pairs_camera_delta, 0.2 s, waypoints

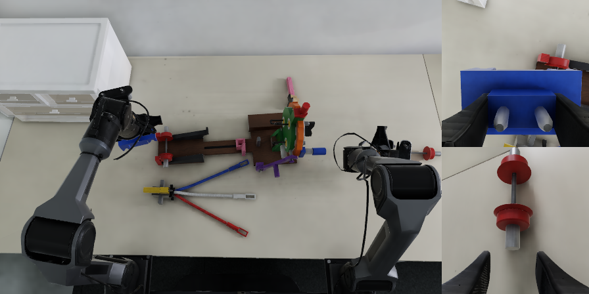R 503 19 983, 75 -5 67, -3 99 11, 36. L -231 -43 883, -6 11 99, 97 -23 9, 48. Camera 989, -4 -37 -93

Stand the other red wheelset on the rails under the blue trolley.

R: position x=+0 y=+0 z=+0 rotation rx=+0.1 ry=+0.0 rz=-0.1 grip=+1 | L: position x=+26 y=-13 z=+3 rotation rx=+1.0 ry=+3.2 rz=+3.9 grip=-44
